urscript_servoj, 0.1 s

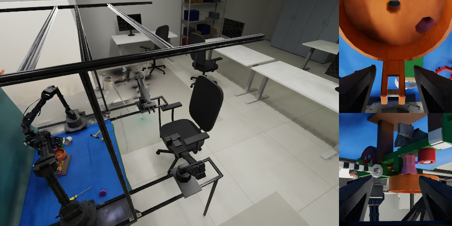R joints -51 4 25 54 62 71, 197 -119 175, -35 66 -67, -88 -48 -2, 49. L joints 11 23 -18 -6 64 -156, 83 -55 188, -5 -25 -97, 98 -19 0, 40. Camera -346 1033 1182, -32 -70 -63, -91 42 0
servoj([-0.8947, 0.0654, 0.4433, 0.9501, 1.0851, 1.2414]) # right
rq_move(67) # right
servoj([0.1989, 0.3981, -0.3079, -0.1091, 1.1238, -2.7267]) # left
rq_move(103) # left

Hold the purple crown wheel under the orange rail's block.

rq_move(66) # right
servoj([0.2002, 0.3984, -0.3109, -0.1140, 1.1275, -2.7252]) # left
rq_move(99) # left
